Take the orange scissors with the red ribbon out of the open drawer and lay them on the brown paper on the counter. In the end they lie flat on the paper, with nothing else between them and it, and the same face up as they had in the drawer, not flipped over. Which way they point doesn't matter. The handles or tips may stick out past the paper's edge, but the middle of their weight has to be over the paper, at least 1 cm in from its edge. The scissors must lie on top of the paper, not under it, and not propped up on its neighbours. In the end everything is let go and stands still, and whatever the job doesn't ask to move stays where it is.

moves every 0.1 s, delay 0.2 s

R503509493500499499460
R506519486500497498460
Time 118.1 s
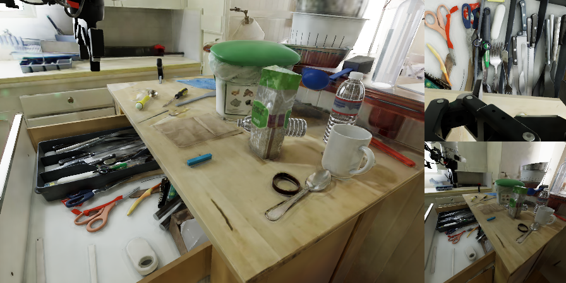C528 R420536412483598508439483577087e350445323

R510530478499495497460
R513537471499494497466
R514539469499493496475
R514540469499493496484
R514541470499493496493
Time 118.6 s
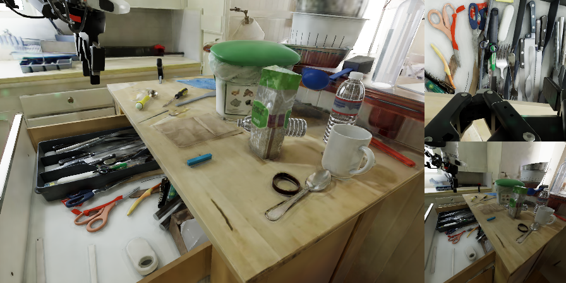C528 R422545408484598507436484575051e350445323

R513540471499493496500
R513541473499493495500
R513542473499492495500
R512542475499492495500
R512543476499492496500
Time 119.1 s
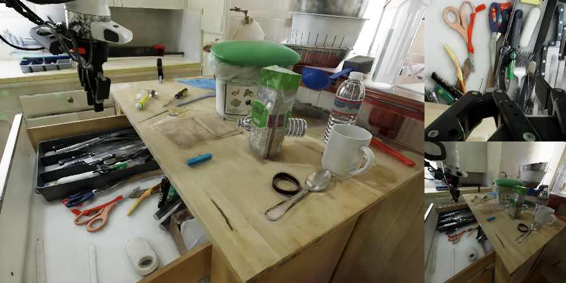C528 R426560398487599505430488571040e352445324

R512544477499492496500
R512544477499493496500
R512545479498493496500
R511546480498492496500
R511546482498492496500
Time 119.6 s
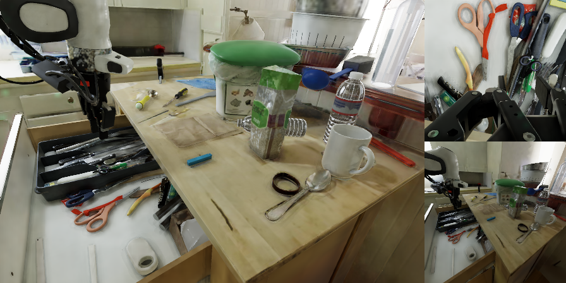C528 R429575392491600504425491566040e356445327

R510547483498492496500
R510548484498492496500
R509548485499493496500
R509548487499493497500
R508545489499494497500
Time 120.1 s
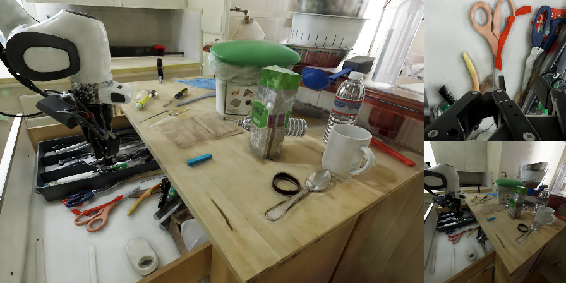C528 R431592386495600502420495560040e365446335

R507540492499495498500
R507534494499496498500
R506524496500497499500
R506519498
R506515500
